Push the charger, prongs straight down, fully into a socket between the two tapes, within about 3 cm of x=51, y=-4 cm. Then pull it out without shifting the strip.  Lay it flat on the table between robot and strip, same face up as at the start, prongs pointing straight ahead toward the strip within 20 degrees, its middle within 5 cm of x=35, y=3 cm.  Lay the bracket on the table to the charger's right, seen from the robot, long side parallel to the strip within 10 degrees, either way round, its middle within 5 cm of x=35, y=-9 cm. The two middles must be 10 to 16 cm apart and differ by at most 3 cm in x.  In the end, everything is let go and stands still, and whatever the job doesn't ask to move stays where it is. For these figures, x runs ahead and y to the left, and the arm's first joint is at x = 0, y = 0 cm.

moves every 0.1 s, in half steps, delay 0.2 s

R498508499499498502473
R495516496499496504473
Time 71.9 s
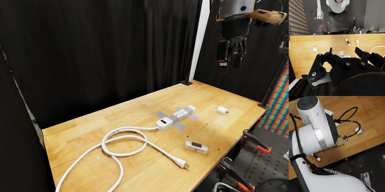C527 R576538377514598487421503439090e642440297

R488546492499490508476
R480570490501482511487
R477576486501482511500
R476584484501480509500
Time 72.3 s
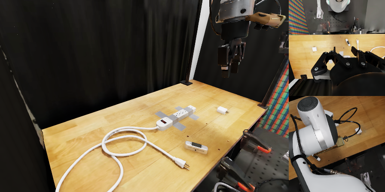C527 R576541376513598488422503437065e642440298

R474586483503478509500
R472592483503476509500
R478568485502482507500
R478568485502482507500
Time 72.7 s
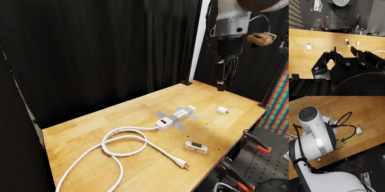C527 R573554375511599491429502430063e640439300

R475572488503480509500
R471584487505476510500
R477566486502482507500
R478572485502482507500
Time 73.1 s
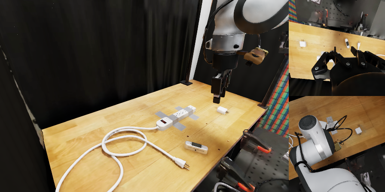C527 R571564373509599493436501423063e637438304

R473576485502480507500
R469586484503476509500
R477568486502482507500
R476572484502482507500
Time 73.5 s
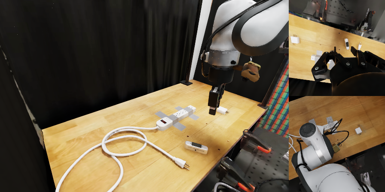C527 R568575371507600496443501418063e632437310

R471574485502480507500
R467584483501478509500
R475566486500482506500
R472560483501486504500
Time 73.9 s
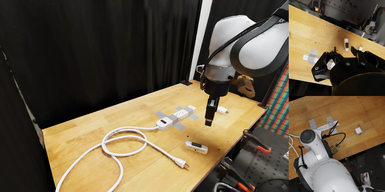C527 R565586369504600498451501413063e624437317

R469552484501488504500
R466546483501488504500
R465540485501490504500
R468534488501492504500
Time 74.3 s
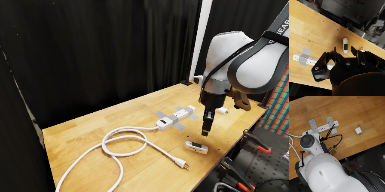C527 R562595366503600499457500410063e615438324

R471528493501494504500
R474522496501494504500
R474518496
R476516497
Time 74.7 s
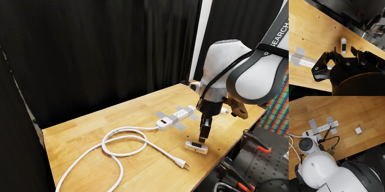C527 R559600364502600499461500408063e609440328

R474514496
R474514496501496503500
R478512497
R482508498
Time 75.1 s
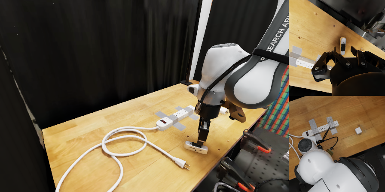C527 R558602363501600499462500407063e606441330

R485504501
R487500502
R486500504
R489500503
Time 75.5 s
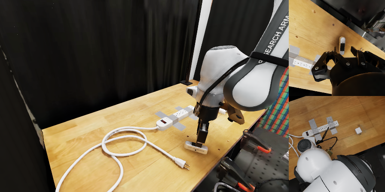C527 R557603362501600499463500407063e605442331

R491500503
R494500500
hold
hold
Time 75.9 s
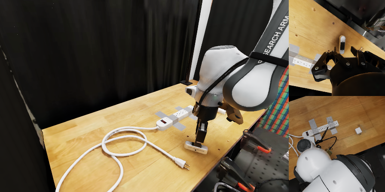C527 R555603363500600500464500407063e604442331

hold
hold
hold
R502510501
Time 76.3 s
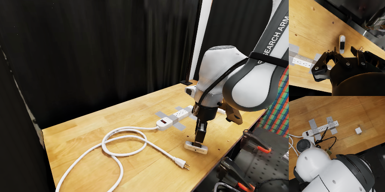C527 R555603362500600500464500407063e604442331

R503520499
R503532499
R504538499
R504538501
R503534505
R502530507
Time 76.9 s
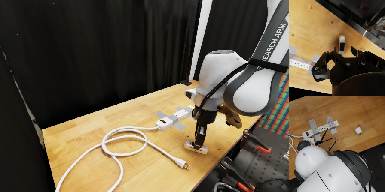C527 R555607362500600500464500407063e601443334

R500526506
R502524507
R502522507
R502518507
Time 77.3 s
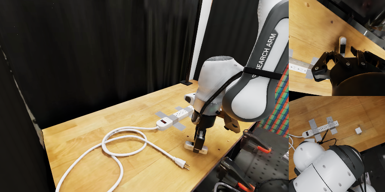C527 R555611362500600500464500407063e597446337

R502512507
R502506507
R502502507
R502500507
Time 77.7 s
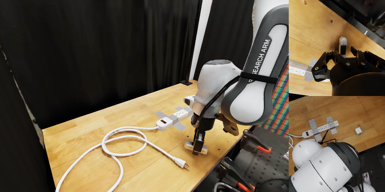C527 R555614362500600500464500407063e594448338

R503500505
hold
hold
hold
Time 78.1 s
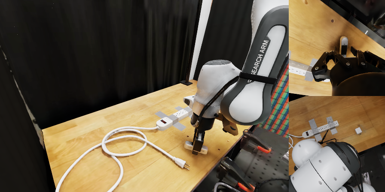C527 R555614362500600500463500407063e594448339

hold
R501500498500500500460
R501500498500500500460
R502500501500500500460
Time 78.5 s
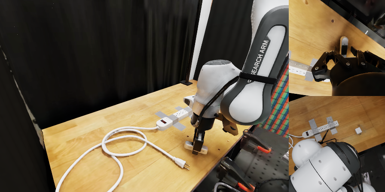C527 R555614362500600500463500407062e594448338

R502500501500500500460
R502500501500500500461
R500500500500500500471
R500500500500500500473
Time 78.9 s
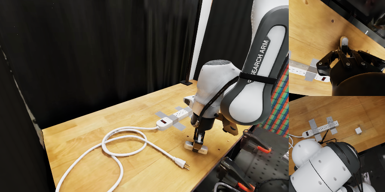C527 R555614362500600500464500407028e594448338

R500500500500500500473
R500500500500500500473
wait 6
R502488501
R502476501
R510446509500492500490
R517416518500484500490
R535400534498470499490
R554396549498460499490
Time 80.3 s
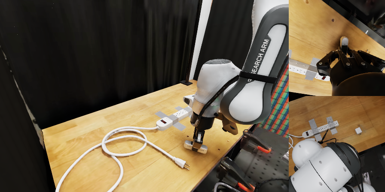C527 R555612363500600500465500406028e596447338

R568416557499454497490
R574442557499450497490
R575466553499446497490
R575482555497446497490
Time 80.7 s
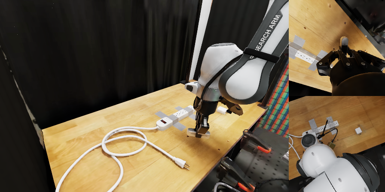C527 R559601372499600501483501401028e607441333

R574488557496446499490
R571490560496444499490
R569492562496444499490
R564492562496444499490
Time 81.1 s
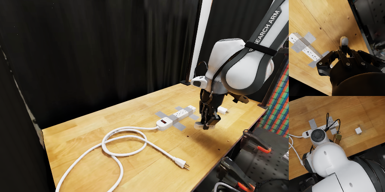C527 R569599381500600502510502401028e611440333

R559494565496446499490
R557498566494446498490
R553514563494446498490
R548530559494448498490
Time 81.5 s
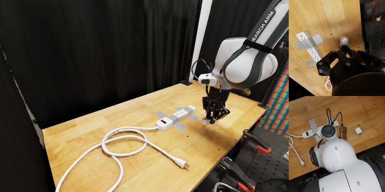C527 R579599391500600502537502407028e614441336

R533528540494464498490
R520540529494474500490
R509544524497480501490
R506546521497482501490
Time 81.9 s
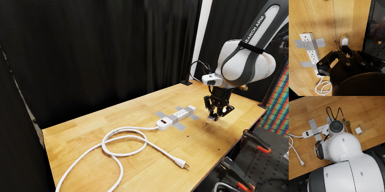C527 R586602398501600501557500418028e613442341

R501544517499488502490
R498540512499492504490
R494532511
R495526509
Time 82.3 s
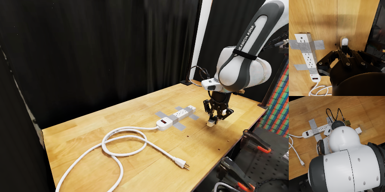C527 R588608400502600500563499422028e610446348

R495522509
R493514508
R493512508
R493514508
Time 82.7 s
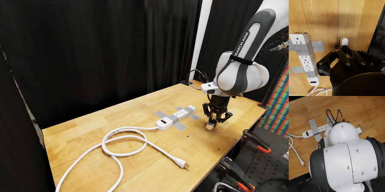C527 R588612400501600500564499423028e609448352

R494510506
R496508507
R496506507
R496506505
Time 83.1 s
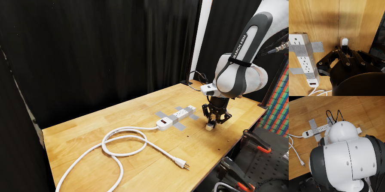C527 R588614400501600500564499423028e608449354

R496506505
R496506505
R496506505
R497506503
R497506501
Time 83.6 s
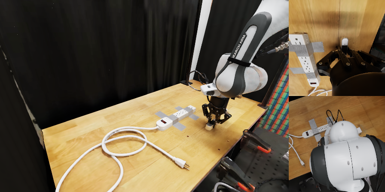C527 R588614401500600500564500423028e608450355

R498506499
R498506499
R498504499498500499540
R498504499498500499540
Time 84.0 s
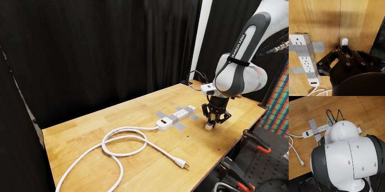C527 R587614401500600500564500423028e608450355

R498506499498500499540
R498502499498500499540
R498498499500500500530
R500494500500500500520
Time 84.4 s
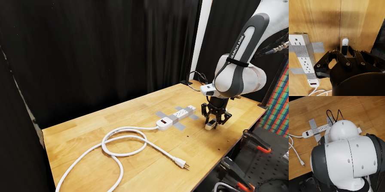C527 R587615401500600500564500423051e608450356

R501494498500500500511
R501494498
R501494498
R501494498
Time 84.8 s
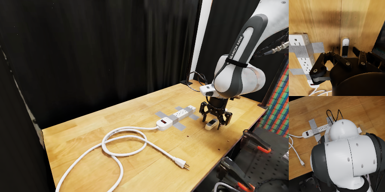C527 R587615402500600500564500423076e608451356

R501494498
R501494498
R501494498
R501494496
R501476496
R502456494
R509434499501508498500
R515416505501516496500
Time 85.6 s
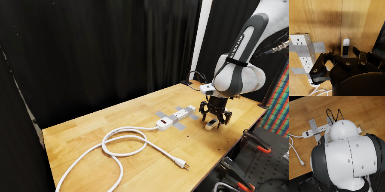C527 R587614402500600500564500423076e609450355

R527420513502532492500
R533430521504542489500
R538442525506550487500
R542452528505554485500
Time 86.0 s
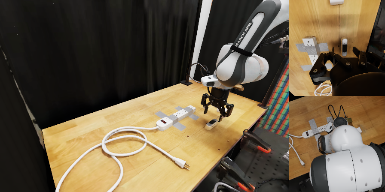C527 R588604405501600501557500418076e612445347

R540462532505554485500
R539466537505554485500
R539482544504554482500
R539496548502556482500
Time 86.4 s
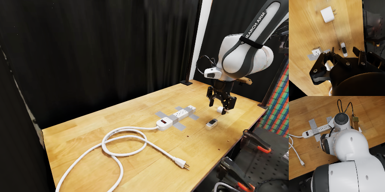C527 R594596409506600502535500406076e616442341

R541508551502556482500
R542518553500556481500
R543528556498556479500
R545532558498554479500
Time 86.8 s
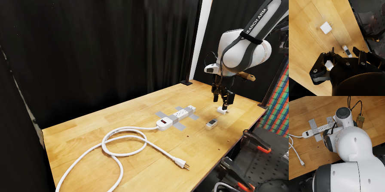C527 R599593414512599501508500400076e617442341

R544534560497554478500
R544534560497554478500
R542532559497556478500
R542532559496556480500
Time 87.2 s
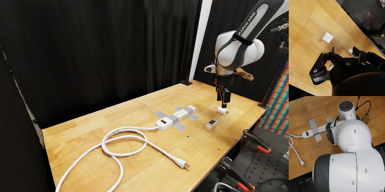C527 R605595420518598495481499402076e614445347

R541532557494556479500
R538530552493550481500
R534528546495542484500
R529528541495538484500
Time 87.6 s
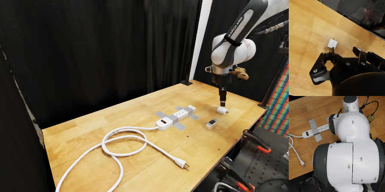C527 R610597427522597487456498410076e610449354

R529526534494534486500
R528524532494532486500
R528522530495530488500
R523520526497522489500
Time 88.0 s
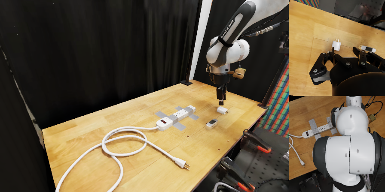C527 R612598431523595480441498419076e608452359

R524520524497522489500
R524520522495524488500
R523520520495522488500
R521518519497516489500
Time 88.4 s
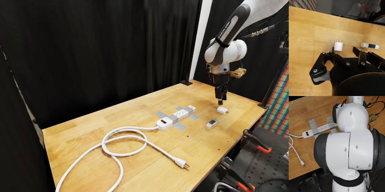C527 R613599433523595477433498426076e607455362

R520518517499512491500
R517516512499508491500
R518516510499508491500
R516514509499506491500
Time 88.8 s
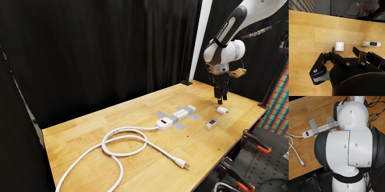C527 R614600434523594475429498429076e607456364

R514514509498504493500
R510510507500502494500
R507506504
R505500504
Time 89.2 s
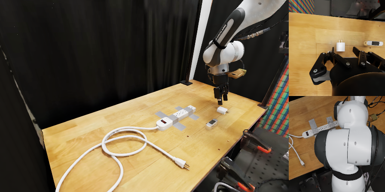C527 R616601435524593473427499432076e606458365

R502496501
R503494499
R501494498
R501496496
